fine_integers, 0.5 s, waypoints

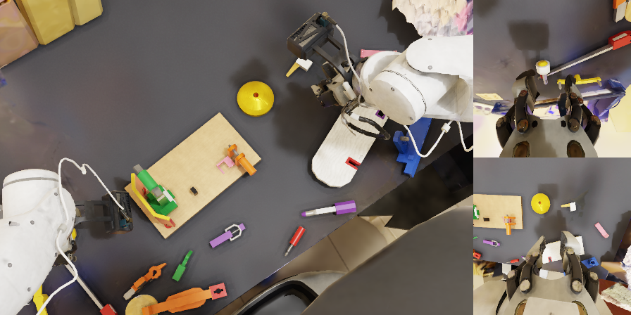R 421 -280 177, 50 8 -86, 17 -99 0, 29. L 464 237 79, 4 12 -99, -92 40 1, 53. Camera 208 46 1001, 22 -15 -96, -56 -83 0
42056,-28021,17650,-29847,-2536,-8039,2873,46352,23726,7898,-16664,25379,1245,5289

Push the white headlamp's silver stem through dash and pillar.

42034,-28042,17657,-29839,-2550,-8012,2918,48812,24164,5993,-17154,25359,1256,5394
